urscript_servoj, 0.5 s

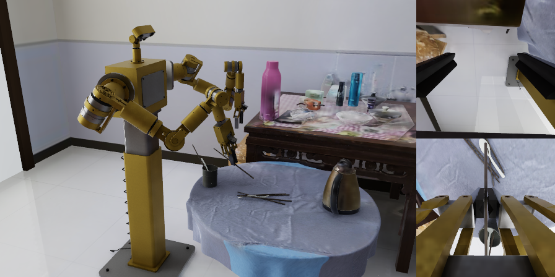R joints -35 88 66 -80 29 110 67, 478 -47 188, 20 28 -94, -31 -89 -33, 5. L joints 34 48 -63 -114 -76 135 -69, 350 492 182, 1 0 -100, 1 -100 0, 91. Camera 945 -1673 920, -32 88 -34, 94 35 0
servoj([-0.6098, 1.5381, 1.1590, -1.3904, 0.5003, 1.9249, 1.1628]) # right
rq_move(241) # right
servoj([0.6017, 0.8447, -1.0977, -1.9969, -1.3344, 2.3477, -1.1980]) # left
rq_move(0) # left

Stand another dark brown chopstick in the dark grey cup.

servoj([-0.6835, 1.6155, 1.4523, -1.4144, 0.7108, 2.1404, 1.4601]) # right
rq_move(255) # right
